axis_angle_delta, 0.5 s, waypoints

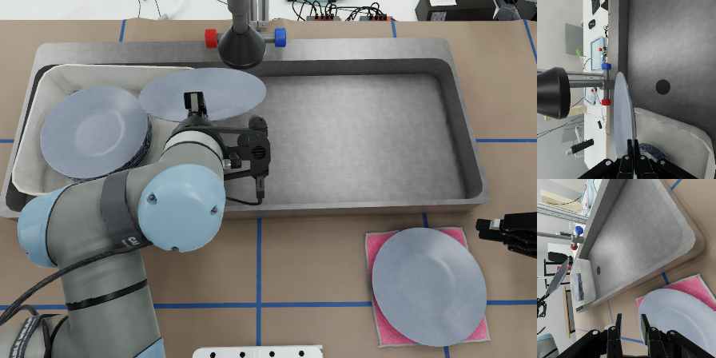R 325 -426 175, 31 72 -63, -30 -55 -78, 32. L 498 87 278, 72 9 -69, -69 -3 -72, 4. Camera 193 -13 801, 35 -2 -94, -2 -100 2

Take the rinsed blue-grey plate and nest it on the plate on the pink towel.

right position: 12.4 15.6 6.5; rotation: 0.56 -0.05 -0.83 22.5; gripper: 3.2
left position: 1.0 -5.7 4.0; rotation: -0.10 0.52 -0.85 18.3; gripper: 0.0
